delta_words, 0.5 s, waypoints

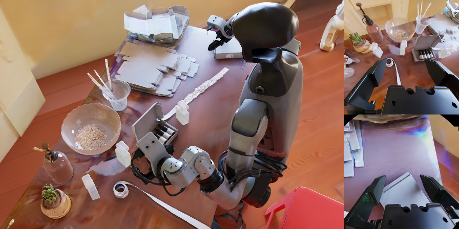R 175 978 1083, -46 85 25, 49 0 87, 76. L -75 811 443, -53 60 60, 73 -4 68, 82. Camera 1005, 0 81 59, 100 0 0

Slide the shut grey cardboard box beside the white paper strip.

R right 19 down 1 near 22 tipnear 1 ccw 11 tipright 3 close 1 L right 0
